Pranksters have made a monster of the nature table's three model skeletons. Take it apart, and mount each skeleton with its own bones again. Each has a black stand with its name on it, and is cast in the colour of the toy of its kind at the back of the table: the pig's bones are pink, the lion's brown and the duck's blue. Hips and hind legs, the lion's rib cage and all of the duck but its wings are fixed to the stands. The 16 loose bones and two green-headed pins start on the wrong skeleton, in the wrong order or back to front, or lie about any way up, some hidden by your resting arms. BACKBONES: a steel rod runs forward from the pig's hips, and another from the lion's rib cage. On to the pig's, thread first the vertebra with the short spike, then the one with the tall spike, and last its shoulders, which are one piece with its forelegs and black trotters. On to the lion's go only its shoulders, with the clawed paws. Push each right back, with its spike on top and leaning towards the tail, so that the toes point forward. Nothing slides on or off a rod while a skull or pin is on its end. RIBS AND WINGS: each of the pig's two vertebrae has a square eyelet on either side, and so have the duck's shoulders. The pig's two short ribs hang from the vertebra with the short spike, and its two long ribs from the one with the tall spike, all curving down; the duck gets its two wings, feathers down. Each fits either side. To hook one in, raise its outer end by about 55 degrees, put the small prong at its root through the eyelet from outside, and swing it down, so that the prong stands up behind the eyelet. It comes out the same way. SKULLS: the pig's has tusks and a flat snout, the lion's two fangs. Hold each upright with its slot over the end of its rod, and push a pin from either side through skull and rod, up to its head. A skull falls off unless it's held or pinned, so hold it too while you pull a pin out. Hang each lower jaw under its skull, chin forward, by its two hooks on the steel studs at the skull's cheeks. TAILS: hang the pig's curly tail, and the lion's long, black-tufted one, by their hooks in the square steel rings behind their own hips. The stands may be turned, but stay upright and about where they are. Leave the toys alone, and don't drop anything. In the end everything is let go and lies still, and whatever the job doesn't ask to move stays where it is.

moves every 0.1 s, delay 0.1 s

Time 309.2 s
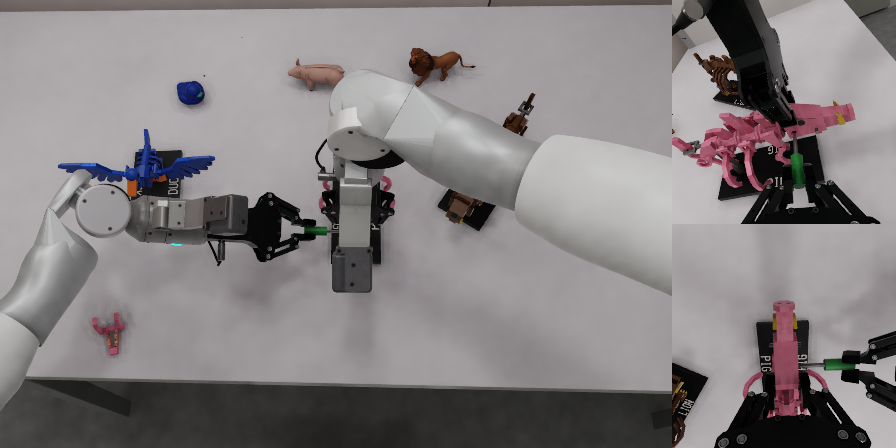C567 R506682329501600500400501502022e564588279 L491687331592538508498527404012e400643256

L496500501
L497499500
L497499501
L497500501
L497500501
L497500501
L497499501
L497499500
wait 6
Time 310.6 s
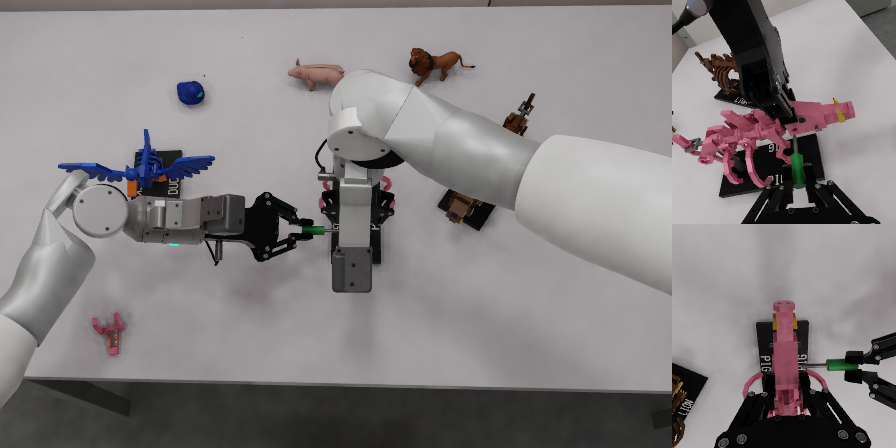C567 R506682329501600500400501502022e564588279 L491687331592538509498527404012e400643255

hold
R499499500 L503500500500499501490
R500499500 L506500500500498503490
L508500500
L509500500
L510501500
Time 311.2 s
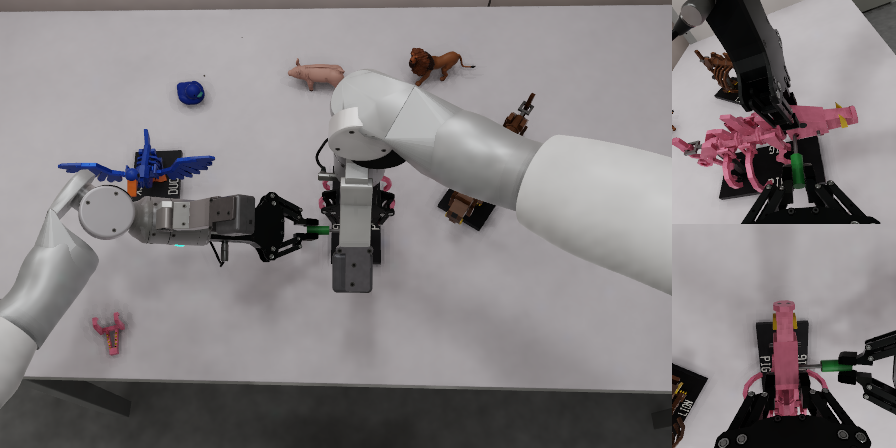C567 R506682329501600500400501502022e564588279 L493687331591540510499527404012e399643255

L512501501
L507501501
L506501501
L507501501
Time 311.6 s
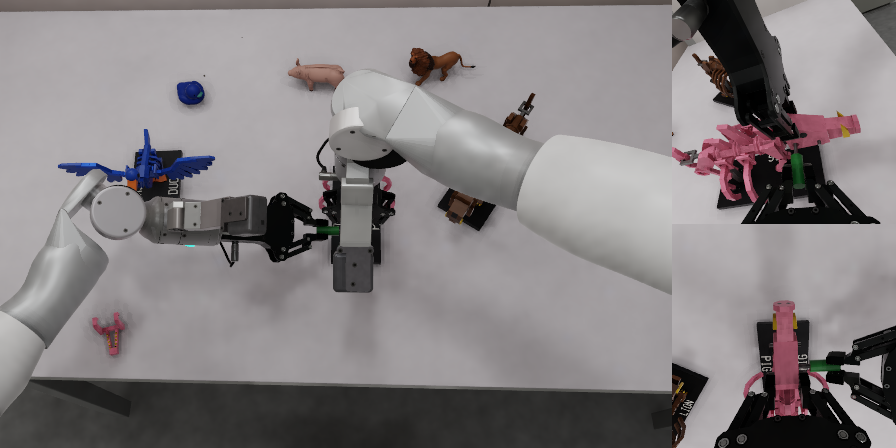C567 R506682329501600500400501502022e564588279 L496687331591540510499527404012e401643256

L508501501
L507501501
L508501501
L506501501
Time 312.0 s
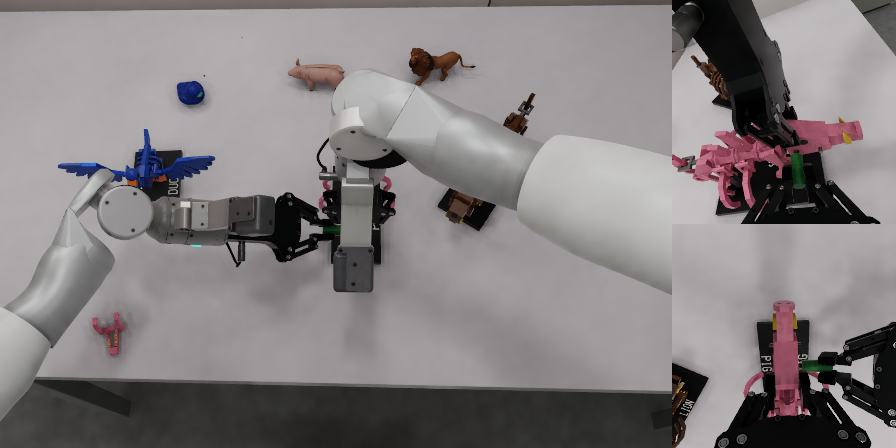C567 R506682329501600500400501502022e564588279 L498687331591540510499527404012e401644256

L504501501
L502501501
L502501501
hold
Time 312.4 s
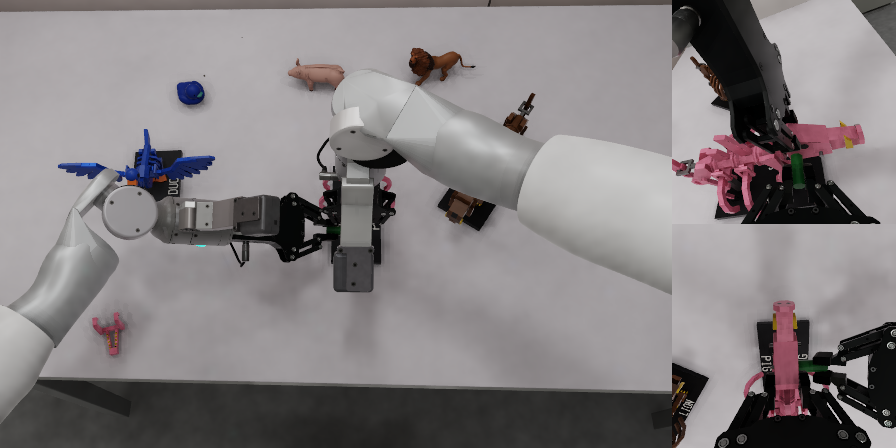C567 R506682329501600500400501502022e564588279 L499687331591540510499527404012e402644257

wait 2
R499500500500500500514 L500501501500500500514
R499500500500500500512 L500501501500500500510
R500500501500500500509 L500500500500500500507
R504500503
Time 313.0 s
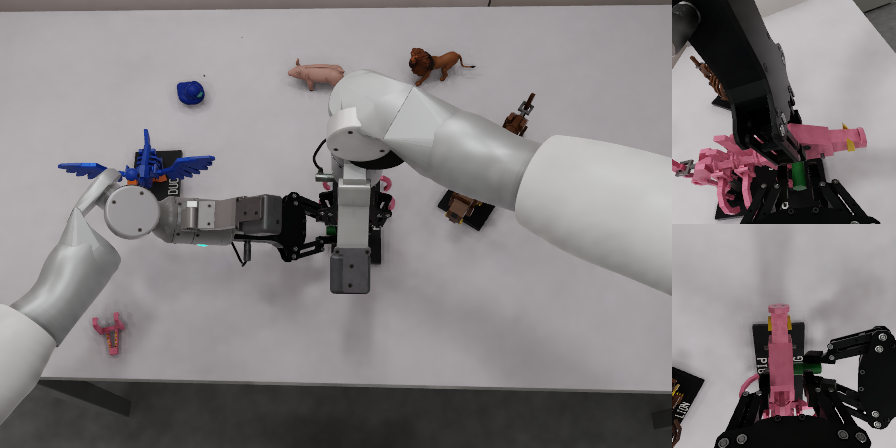C567 R505682329500600500400500502032e564588279 L499687331591540510499527404020e402644257

R504500503
R504500504
R504489504 L489495498
R504477504 L479491497
R509474505502505501500 L468488494502503504527
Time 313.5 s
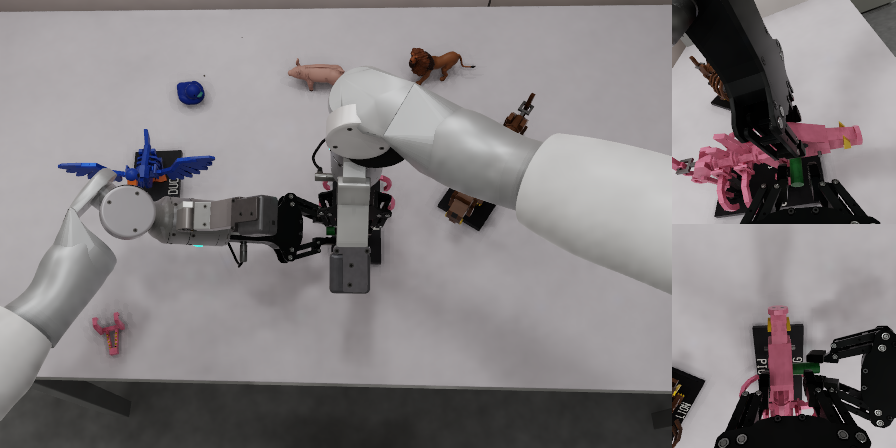C567 R504680328500600499400500502032e565587279 L497686330591540510499527404020e400643256

R514477504501509502500 L463488490505507509527
R526485502500517505500 L459488487509511515517
R533491501500523508500 L457490483510515519500
R540495499498526509500e545490483 L458490482511516520500
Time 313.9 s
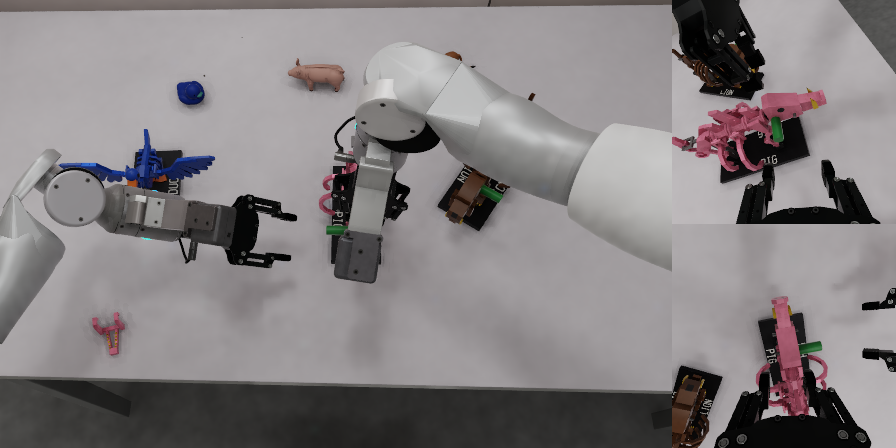C567 R510672328492600499402492520032e574582275 L481683325584555503481533407046e393636253

R540495498498527510500e546493479 L458490484512516520500
R542495500499527509500 L458492483511516520500
R541496498498527510500 L457495482511516520500
R538496498498525510500 L458499482511516520500e485473490
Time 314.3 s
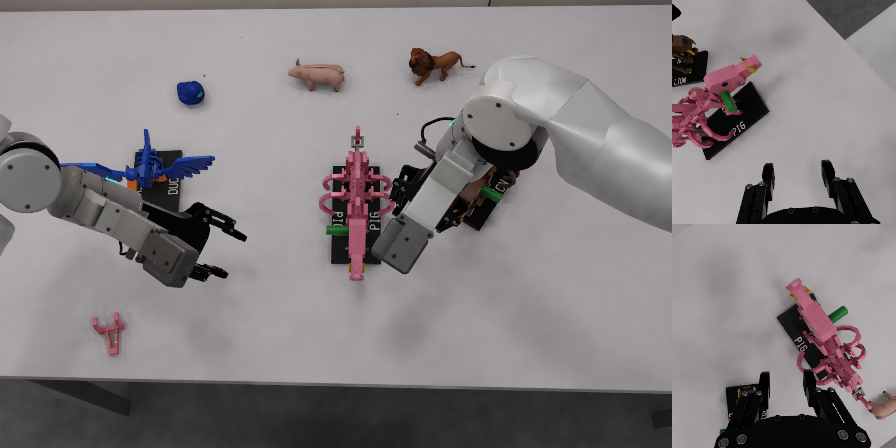C567 R524669326476597503420478556032e592581267 L463681319563577496450537422046e387626251

R536496498498524509500 L458502482510516520500e486473488
R528497499499518506500 L456507481510517520500
R521499500500512504500 L457511481511517520500
R512500500500506501500e512508492 L458514480510516520500
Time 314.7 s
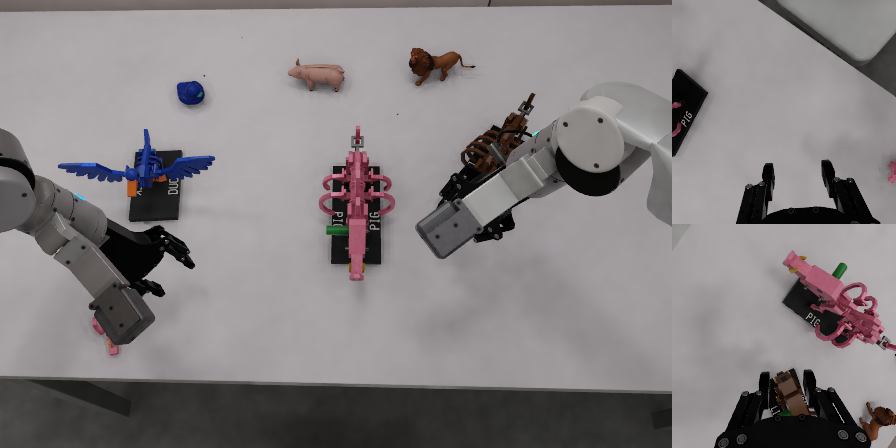C567 R535668325465593509443471577032e605583257 L444683312537593499423530443046e382618246

R508501501e506506497 L459515479510516520500e487487478
R503501501 L460516480510516520500e488487476
R505502501 L461516480509515519500
R505502501 L471516484506512514500
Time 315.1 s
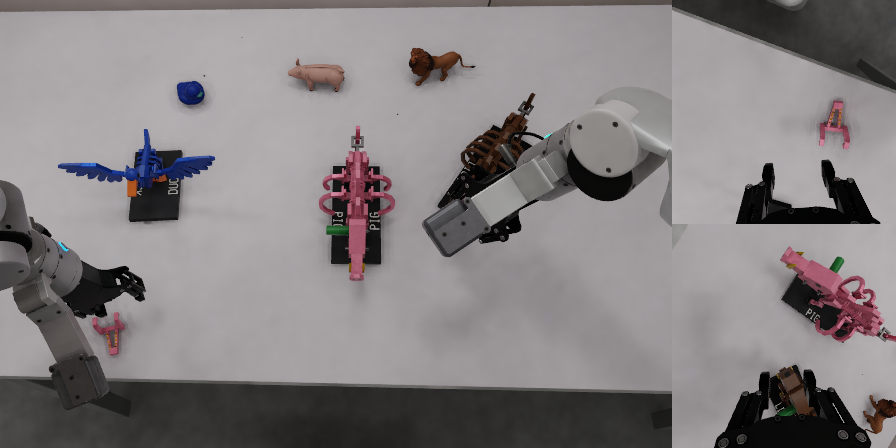C567 R536667324464593510445470578032e608584255 L426690306508599510406511467046e377614237

R505502501 L478517487504509510500
R505502502 L489516493502505505500
R505502502 L497515496
R504502501 L499509499
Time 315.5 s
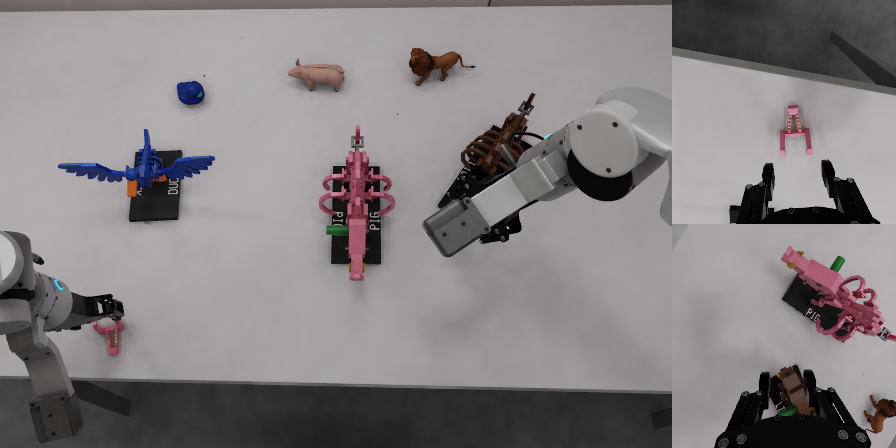C567 R536667324465593511445470578032e608584255 L418696303498599517403501477046e374614232

R504502501 L499504499
R504502501
R504502501
R504502501
R504502501
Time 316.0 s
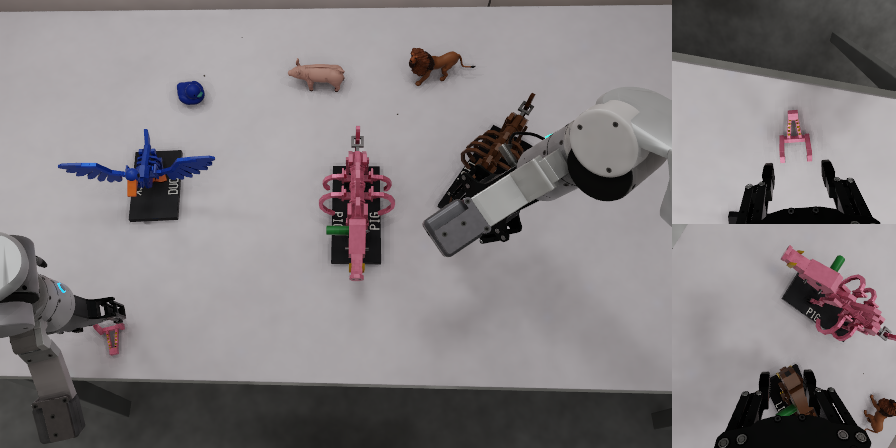C567 R536667324465593511445470578032e608584255 L418697302498599516403501477046e374614232

R503501501
hold
hold
hold
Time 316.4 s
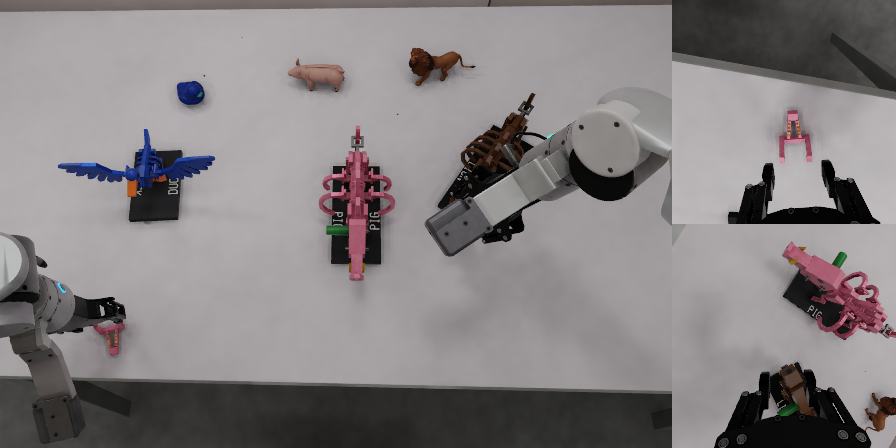C567 R537668325465593511446471579032e608584255 L418697302498599516403501477046e375614232

hold
L500507501
L500513502
L500513501
L500510501
L500509501
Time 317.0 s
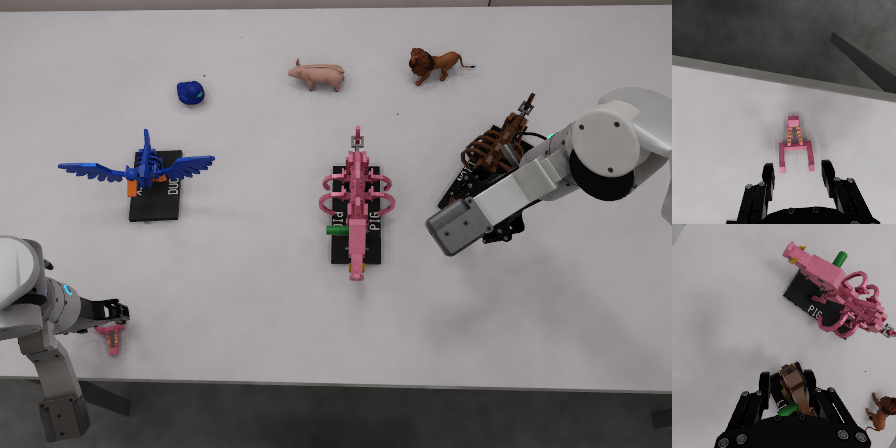C567 R537668325465593511446471579032e608584255 L418702303498599516403501477046e375615233

L500508501
L500507501
L500507501
L500507501
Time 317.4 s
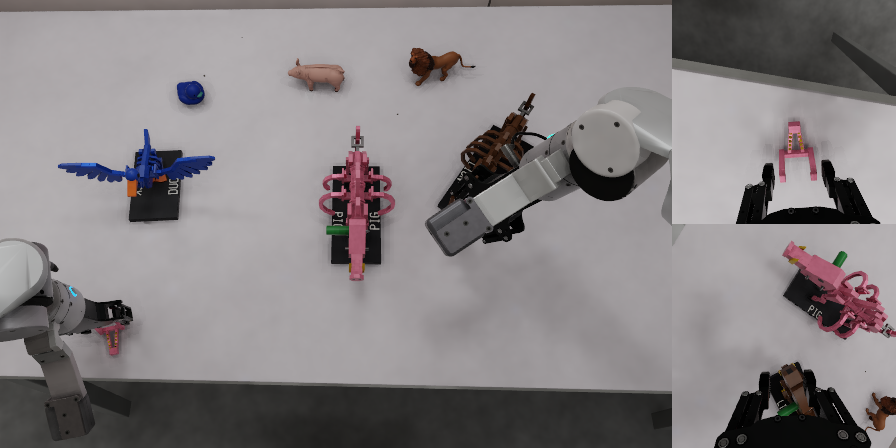C567 R537668325465593511446471579032e608584255 L418705304498599516403501477046e375616234

L500506500
L500504500500499500460
L500502500500499500460e501495503
L500500500500500500466e501495503
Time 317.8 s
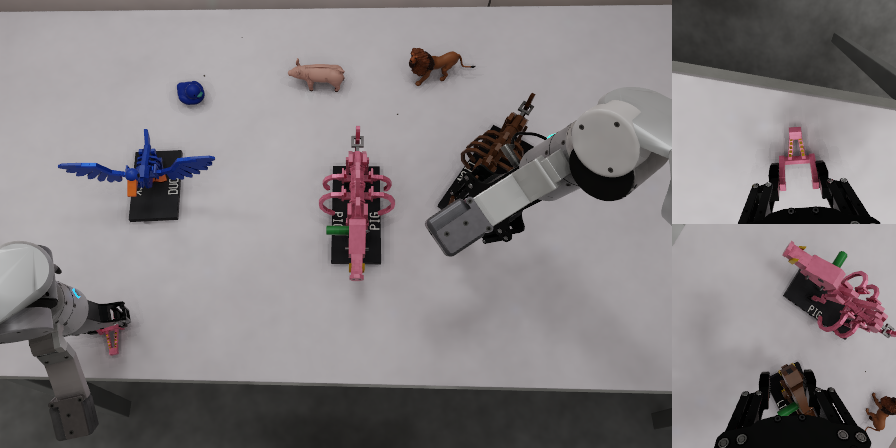C567 R537668325465593511446471579032e608584255 L418707304497599516403501477035e376617235

L500500500500500500466
L500500500500500500466
hold
L500490500
L500481500
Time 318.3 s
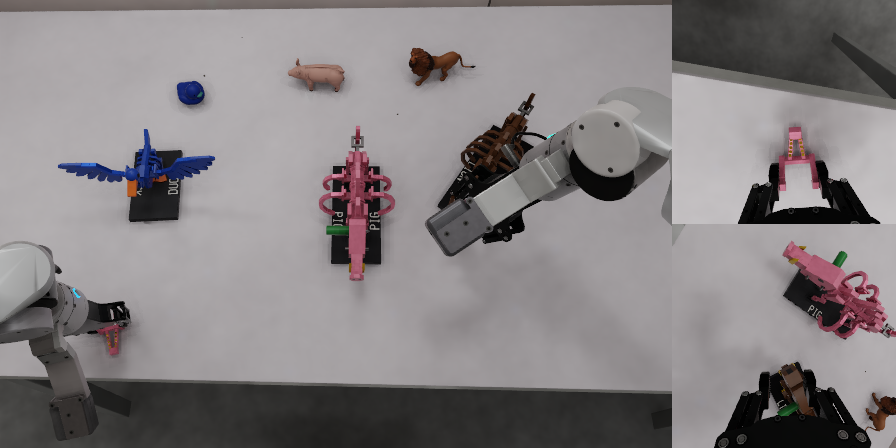C567 R537668325465593511446471579032e608584255 L418706304497599516403501477035e376615235

L500475502
L500474502
L500483502
L500493502
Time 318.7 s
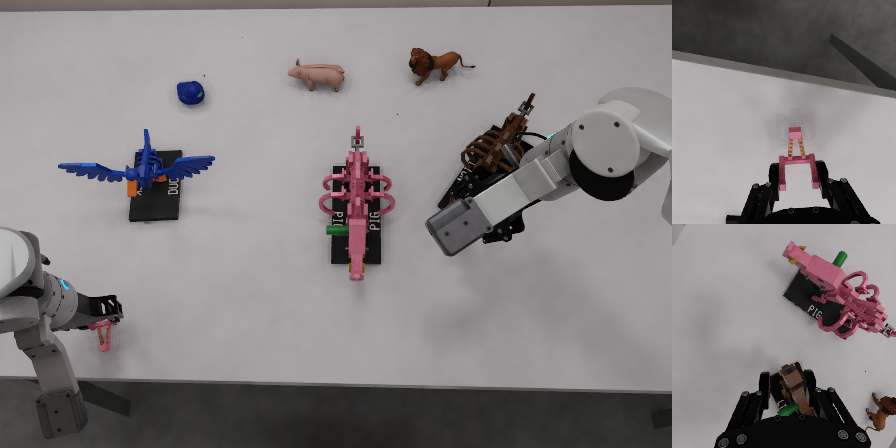C567 R537668325465593511446471579032e608584255 L418698304497599515403501477035e375614234

hold
hold
R511498499499509504500 L512499498501501499490
R522497497498518508500 L523499496502502499490
R530496496498523510500 L537500493503504498490
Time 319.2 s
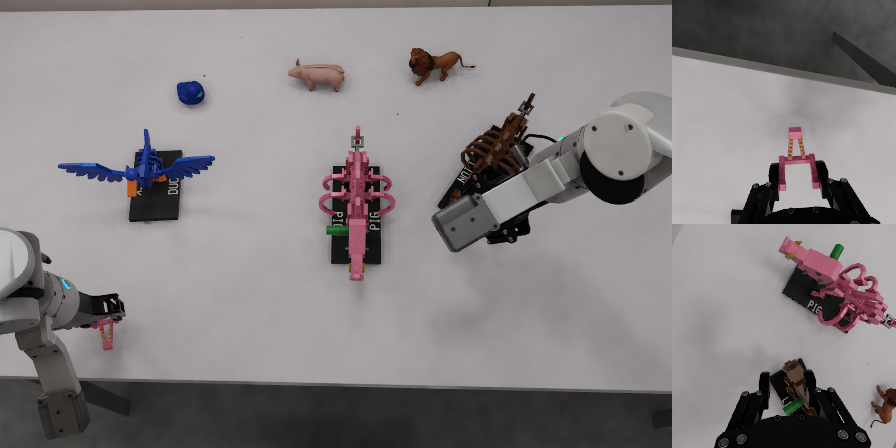C567 R540667324463592513454470584032e611586252 L421697303498599517403502477035e375614234

R531495495498524511500 L545501491503505498490
R530495496499523511500 L549501489503505498490
R528495496499522510500 L549501489504505498490
R521496496499516507500 L549502490504506497490
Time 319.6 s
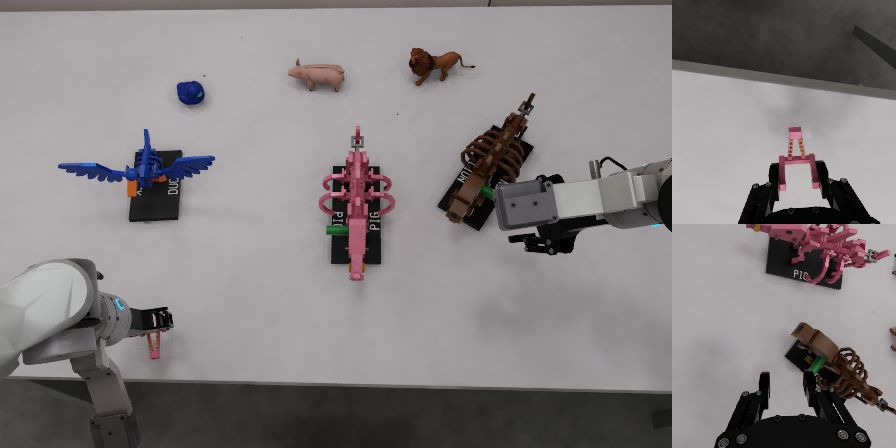C567 R554666323456586526491467594032e620591238 L438697300502598522402506483035e378615239

R514497498499511505500 L549502491503506497490
R505498499500505503500 L549501495503505498490e517501531
L549501499503505498490e521499534
R498499500 L548500505504505498490
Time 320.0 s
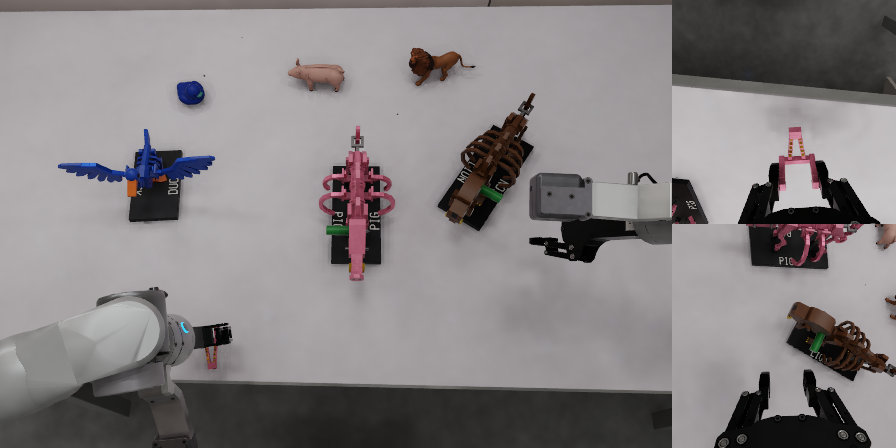C567 R559665322455584531506468595032e624594231 L458697297507596527401510490035e384617249

L548501508504505498490
L547501511503504498490
L546501514503504498490e533497532
L546500516504504498490e535493531
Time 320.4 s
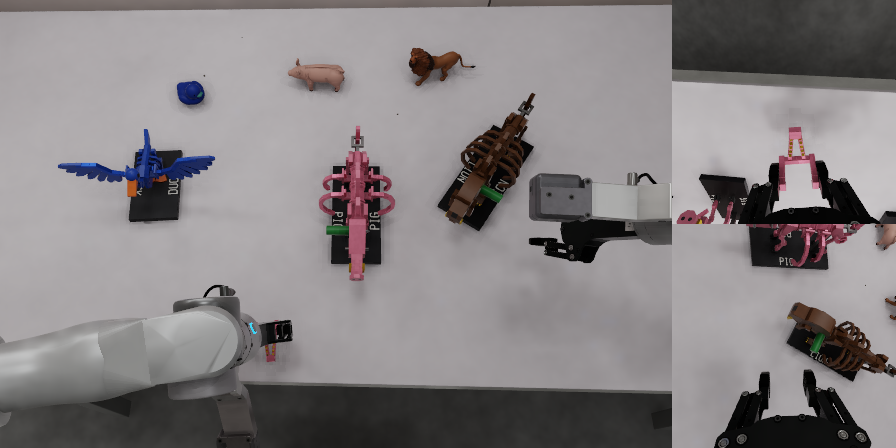C567 R559665322455584531506468595032e624594231 L478698300512594531401514497035e395618262

L544500517504504498490
L544501516503504498490
L543501517503503498490
L536500515503503498490e531492517
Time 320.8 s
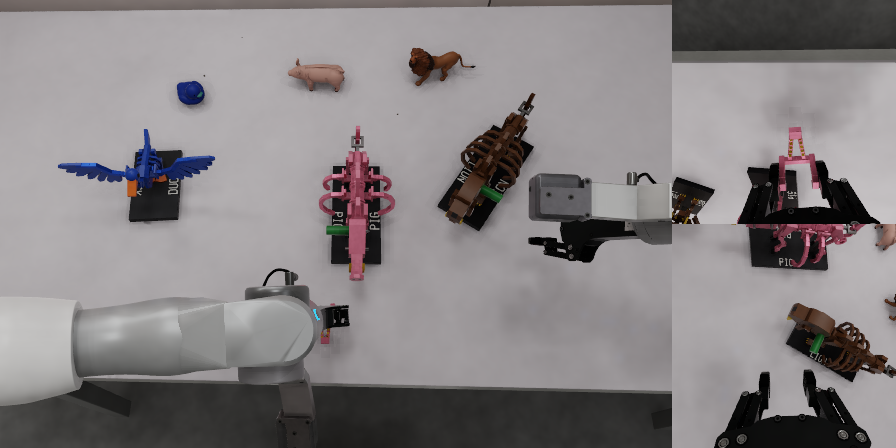C567 R559665322455584531506468595032e624594231 L496698306517592534401516504035e409617272

L528499514503502499490e526488513
L514498517
L507499516
L502499516
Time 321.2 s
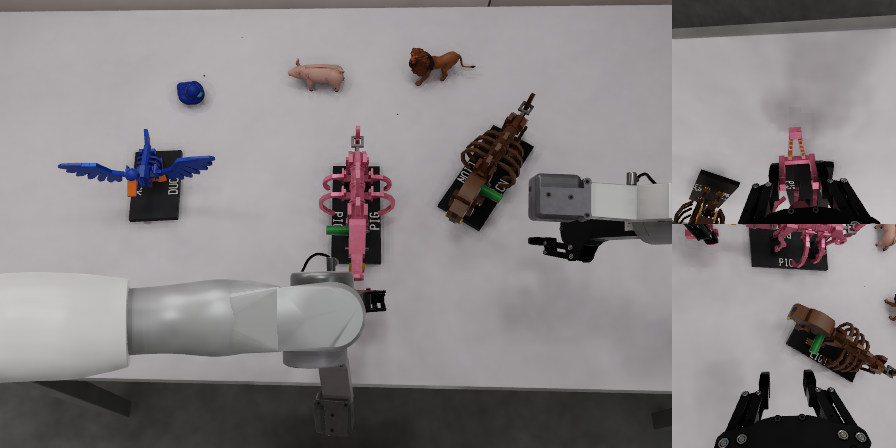C567 R558665322455584531506468595032e624594231 L506697311519591537402518506035e419615277

L502497516
L501497516e505489503
L501497516e506488503
L500497516
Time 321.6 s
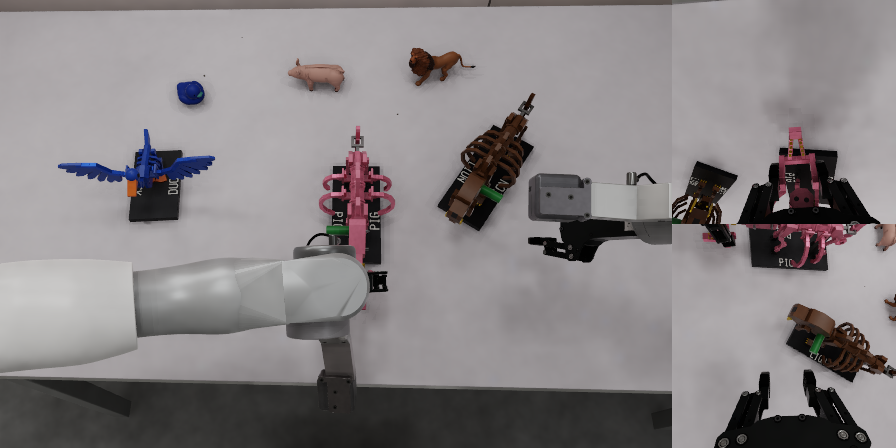C567 R558665322455584531506468595032e624594231 L507697317519591536402518506035e421613277

L500498513
L501500507
L501500503
hold
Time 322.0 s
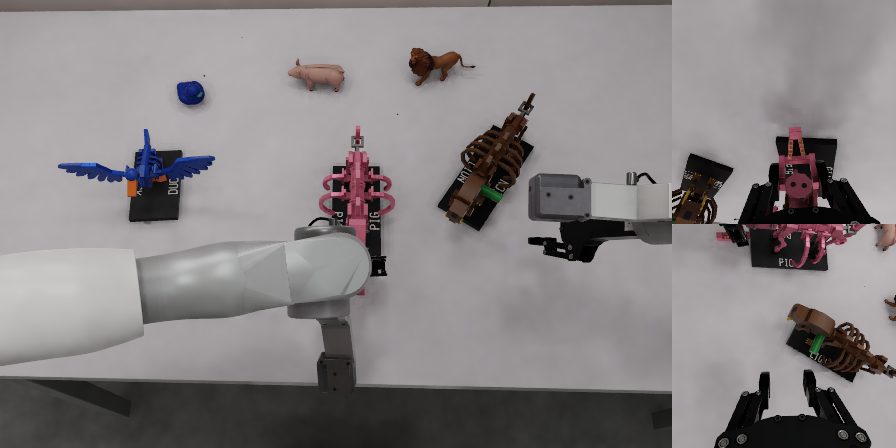C567 R558665322455584531506468595032e624594231 L506696322518591537402517506035e422612278

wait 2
L501497499
L500494498499501499490
L499495499
L497497501
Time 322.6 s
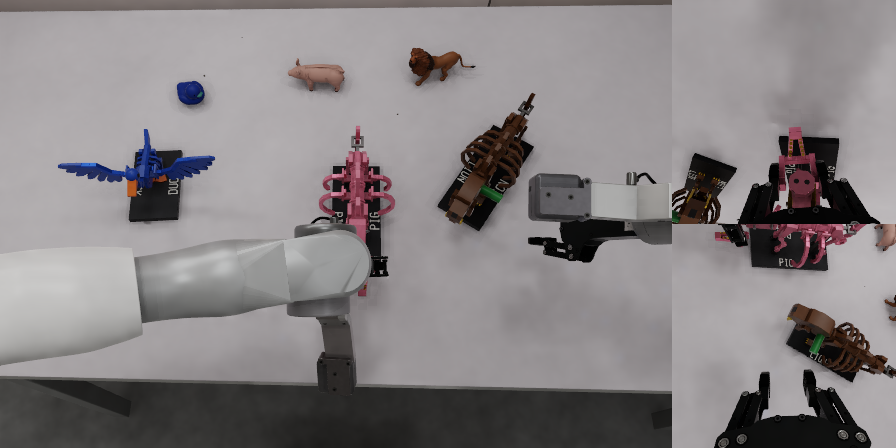C567 R558665322455584531506468595032e624594231 L507695321519591536402518507035e422611278

L498499500
L498499500
L498498500500499502490e504491502
L498497500500499504490e509488503
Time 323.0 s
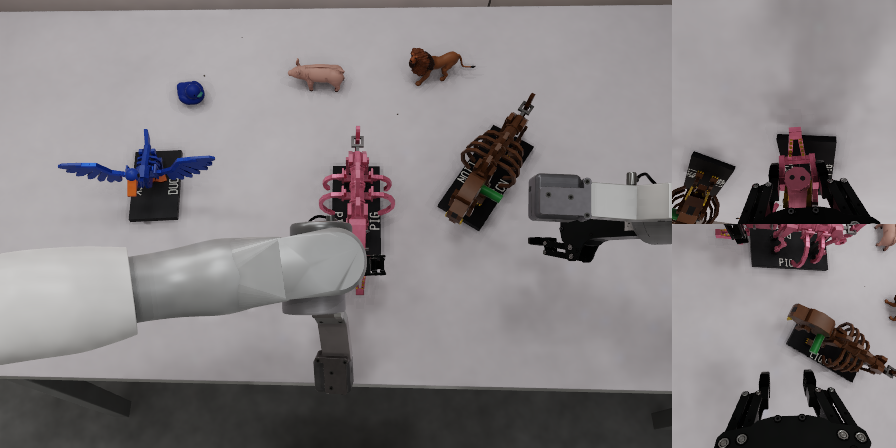C567 R558665322455584531506468595032e624594231 L506695321519592536402518507035e421611278

L499495501501499506490
L498496501501498507490
L500495501501498509490
L500495501500498511490e528482505
